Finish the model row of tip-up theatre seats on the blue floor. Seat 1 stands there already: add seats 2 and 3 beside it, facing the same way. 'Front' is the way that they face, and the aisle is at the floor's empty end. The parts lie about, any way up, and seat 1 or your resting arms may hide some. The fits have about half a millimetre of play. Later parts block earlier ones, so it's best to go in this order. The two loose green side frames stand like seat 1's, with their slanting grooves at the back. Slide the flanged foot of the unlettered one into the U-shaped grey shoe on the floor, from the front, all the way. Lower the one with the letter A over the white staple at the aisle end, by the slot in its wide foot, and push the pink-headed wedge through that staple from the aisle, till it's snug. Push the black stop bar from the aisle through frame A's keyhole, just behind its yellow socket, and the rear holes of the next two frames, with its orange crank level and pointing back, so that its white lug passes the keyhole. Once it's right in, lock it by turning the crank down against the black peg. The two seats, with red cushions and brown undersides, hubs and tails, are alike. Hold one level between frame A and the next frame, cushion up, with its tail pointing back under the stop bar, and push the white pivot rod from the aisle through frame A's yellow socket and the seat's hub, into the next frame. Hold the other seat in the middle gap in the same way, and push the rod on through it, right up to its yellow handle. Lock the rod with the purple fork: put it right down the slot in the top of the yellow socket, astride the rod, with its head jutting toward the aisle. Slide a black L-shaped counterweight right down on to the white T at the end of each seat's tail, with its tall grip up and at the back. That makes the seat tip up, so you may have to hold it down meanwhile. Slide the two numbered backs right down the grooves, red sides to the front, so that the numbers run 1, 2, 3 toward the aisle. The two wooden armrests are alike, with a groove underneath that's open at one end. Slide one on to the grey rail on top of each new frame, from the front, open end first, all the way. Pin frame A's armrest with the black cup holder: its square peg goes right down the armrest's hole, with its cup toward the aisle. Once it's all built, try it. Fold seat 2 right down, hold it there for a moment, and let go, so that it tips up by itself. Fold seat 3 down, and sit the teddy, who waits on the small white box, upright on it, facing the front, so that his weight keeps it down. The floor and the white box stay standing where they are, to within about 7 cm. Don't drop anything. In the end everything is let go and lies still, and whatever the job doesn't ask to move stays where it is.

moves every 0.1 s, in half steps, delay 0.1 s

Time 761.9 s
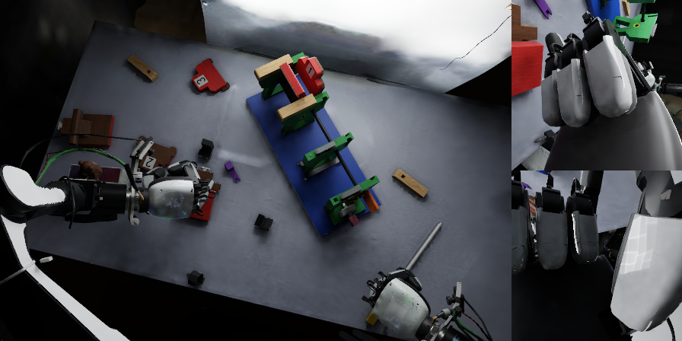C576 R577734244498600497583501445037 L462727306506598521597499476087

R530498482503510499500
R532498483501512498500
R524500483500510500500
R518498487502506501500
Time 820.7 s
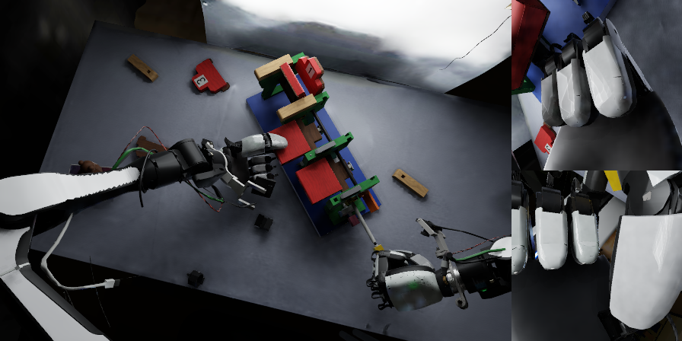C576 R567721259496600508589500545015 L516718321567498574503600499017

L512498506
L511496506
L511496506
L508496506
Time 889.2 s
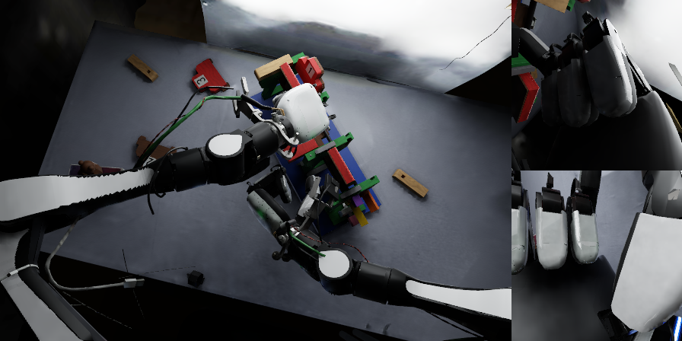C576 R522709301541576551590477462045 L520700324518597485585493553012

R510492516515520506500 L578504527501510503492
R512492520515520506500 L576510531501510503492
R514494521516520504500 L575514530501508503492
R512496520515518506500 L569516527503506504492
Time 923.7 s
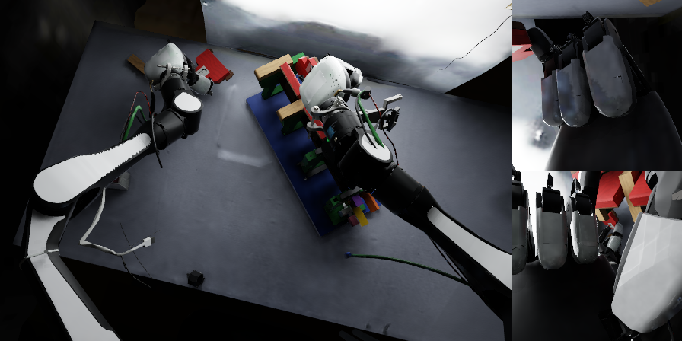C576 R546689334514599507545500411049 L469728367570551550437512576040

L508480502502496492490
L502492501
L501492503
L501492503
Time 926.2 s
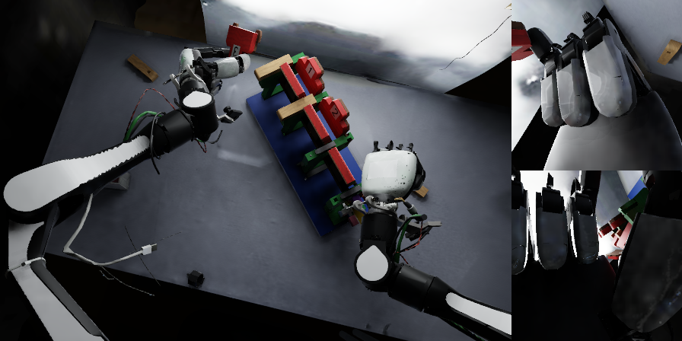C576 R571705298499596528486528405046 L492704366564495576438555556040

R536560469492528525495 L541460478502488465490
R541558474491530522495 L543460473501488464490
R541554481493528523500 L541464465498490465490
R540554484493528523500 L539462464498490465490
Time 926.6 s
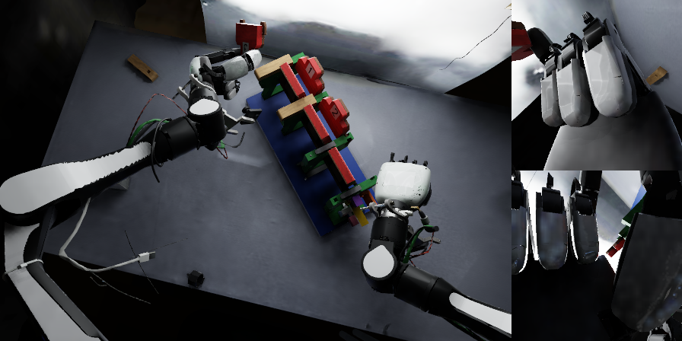C576 R575717292485596525465518408042 L498696362552479583449569550040

R540554487493528523500 L538464461496494464490
R538554488493528523500 L539466459497494462490
R537552490493528523500 L538470457494496463490
R535554489494528524500 L540474453492500464490
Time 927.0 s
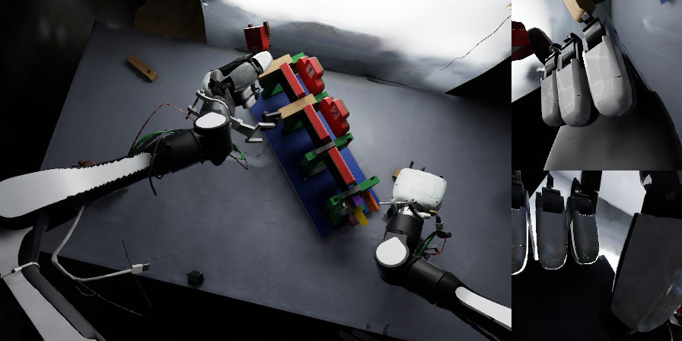C576 R581727289472593525445505417042 L504689355538469587465582545040

R525532495495516513500 L539474455487502464490
R513512497496506503500 L536476456484502465490
R503500504 L533478458483504464490
L532482460479506467490
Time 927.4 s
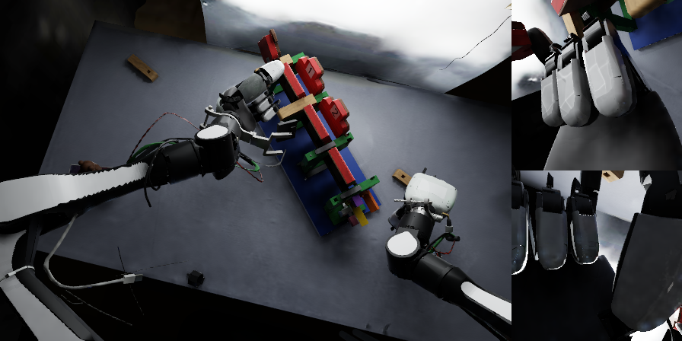C576 R585733288467591525436498423042 L511684347529469591487593536040

L526482464478508468490
L524482467477508470490
L518482469474508471490
L517480471474510471490
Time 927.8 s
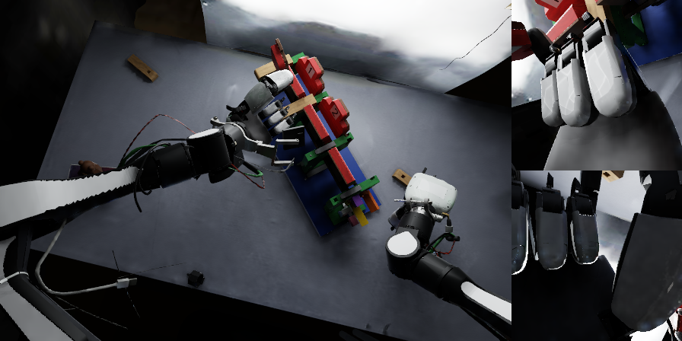C576 R585733288467591525436498423042 L516682340527480594509598518040

L515478472474510473490
L512478472474508473490
L511478474473506475490
L512480472472506476490
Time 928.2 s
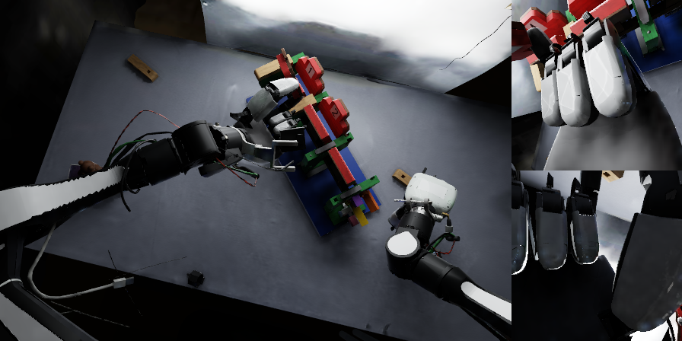C576 R585733288467591525436498423042 L519679333531494595528596497040

L515484472471506478490
L516490470470506480490
L519494467468506483490
L524496467465506484490
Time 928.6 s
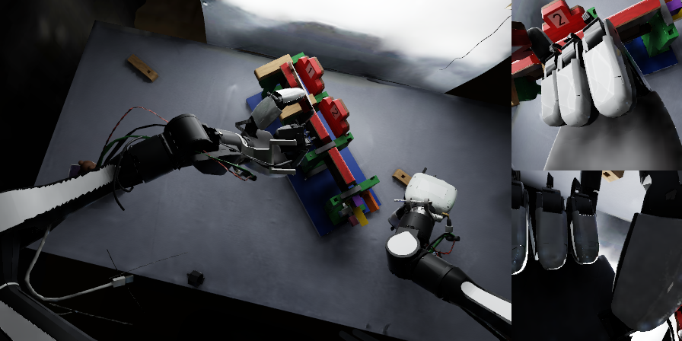C576 R585733288467591525436498423042 L523677326536511593541588474040

L530496468464506486490
L534496470465506489490
L540496471464506491490
L542496472464506491490
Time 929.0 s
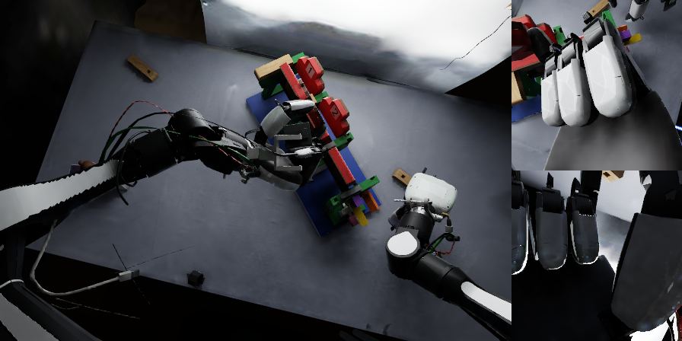C576 R585733288467591525436498423042 L528676319541531586547574451040

L544498476463506492490
L547500479462506496490
L549500483463506497490
L551500484463508497490
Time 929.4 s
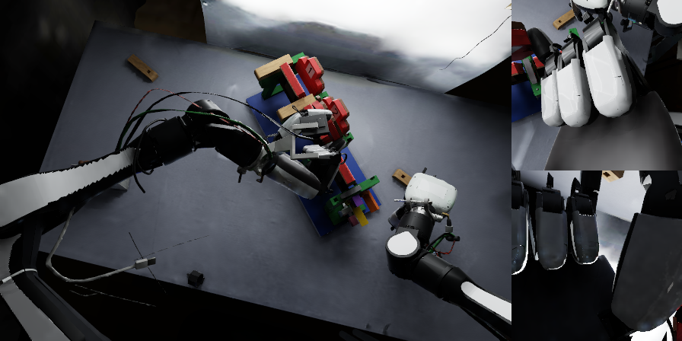C576 R585733288467591525436498423042 L536676314545551573548555431040

L552504486462506500490
L553506489462506503490
L555508490462504503490
L552510491461504505490
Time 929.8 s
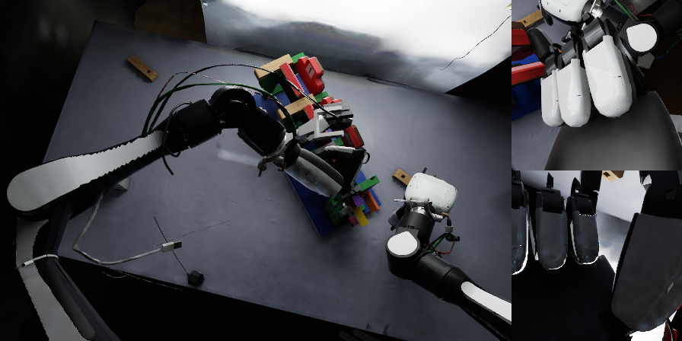C576 R585733288467591525436498423042 L545677310547570554545534417040

L548518494463502506490
L546526499462502508490
L533536506466500509490
L523536512473498509490
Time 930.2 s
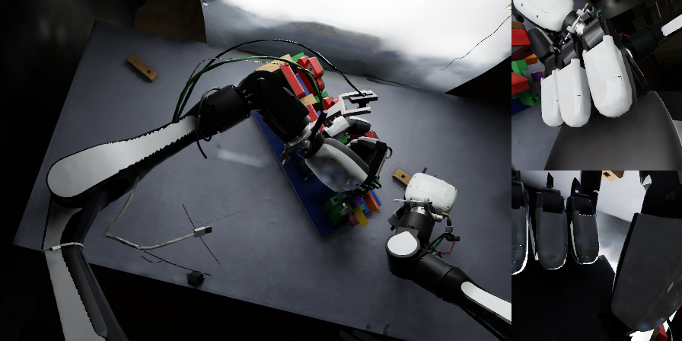C576 R585733288467591525436498423042 L553680309544583533543513411040

L516532513478498507490
L511522510487498504490
L505518507492498503490
L504516502
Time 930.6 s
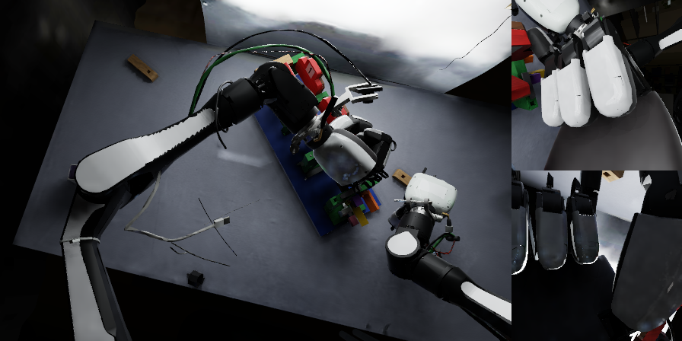C576 R585733288467591525436498423042 L556686311540589523544503410040

L502518501496500500490
L500518500
L500518500497500501490
L502516501
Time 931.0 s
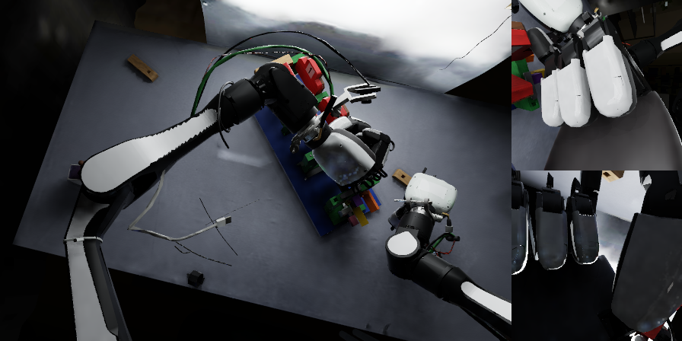C576 R585733288467591525436498423042 L555689311539590520544501410040

L503512499497500501490
L503506499
L503502499
hold
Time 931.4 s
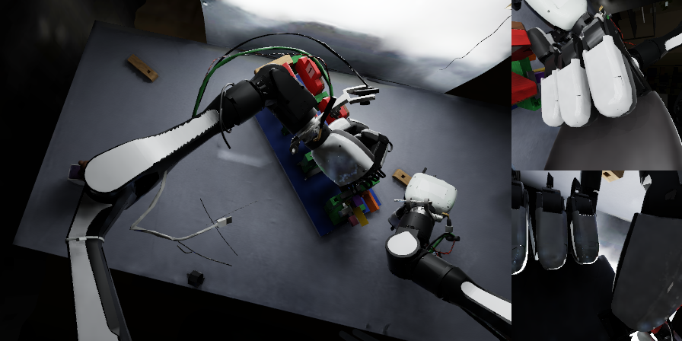C576 R585733288467591525436498423042 L555691311538590520544501410040

hold
hold
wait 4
L504504497499500497490
L505510496497502496490
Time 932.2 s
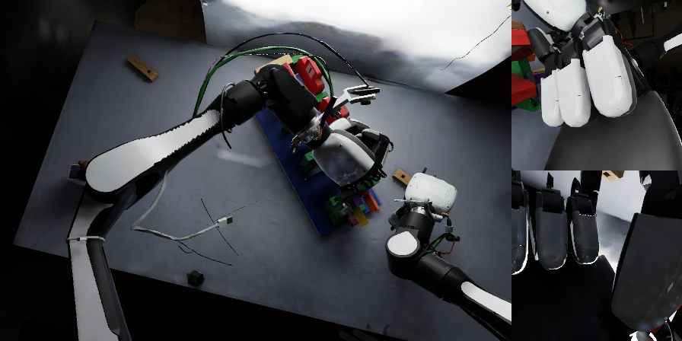C576 R585733288467591525436498423042 L556690311539590519544500410040

L502514496
L498514499
L497512501
L498512499
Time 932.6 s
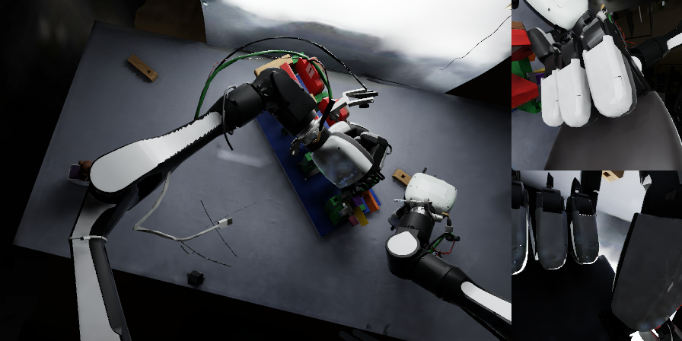C576 R585733288467591525436498423042 L556693311540590518543498410040

L498510499
L498510499
L498512499
L498512499
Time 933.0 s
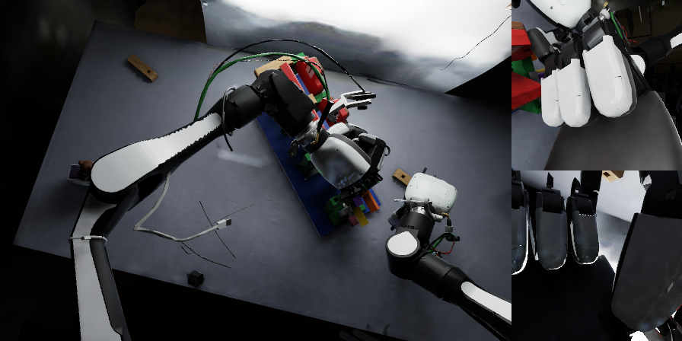C576 R585733288467591525436498423042 L556695311540590518543498410040

L498510499
L499508497
L499508497
L499508497
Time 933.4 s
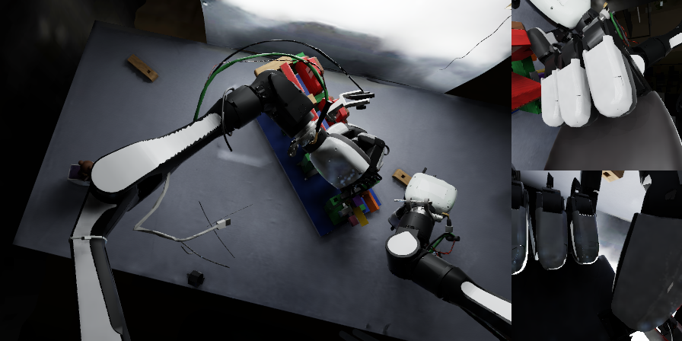C576 R585733288467591525436498423042 L556695311541590517543497410040

L499508497
L499508497
L498506499
L498506499
L500506500
L500506500
L499504497
L499504497
L498504499
L498504499
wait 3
L498500499502500501490
L503480504503498495490
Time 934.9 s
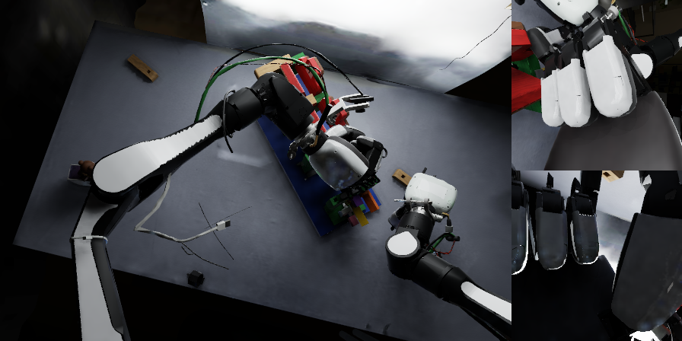C576 R585733288467591525436498423042 L555698310539590518543500410040

L504476505502498492490
L503488504501500494490
L501498503
L501500503
